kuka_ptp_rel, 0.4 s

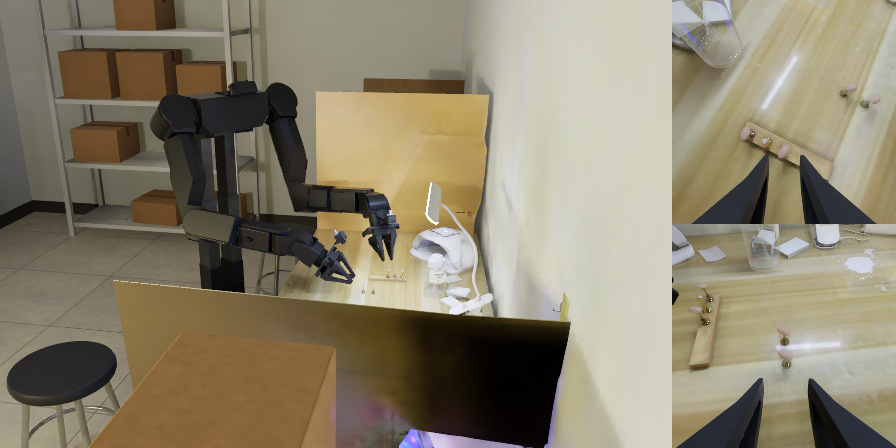R joints -38 7 39 -57 -29 7 29, 618 -4 44, 69 49 -53, 57 -82 -2, 34. L joints 39 9 17 62 -12 -33 -63, 624 141 70, 56 -23 -80, -37 -93 0, 23. Camera 1806 -1099 797, -71 62 -34, 66 75 0

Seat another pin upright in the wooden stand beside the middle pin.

R: PTP_REL {A1 -2.63, A2 -2.68, A3 0.68, A4 7.20, A5 0.49, A6 0.50, A7 -2.42}
R: GRIP(34.6)
L: PTP_REL {A1 -0.39, A2 -1.48, A3 -3.46, A4 -0.06, A5 2.99, A6 2.09, A7 -0.34}
L: GRIP(24.2)
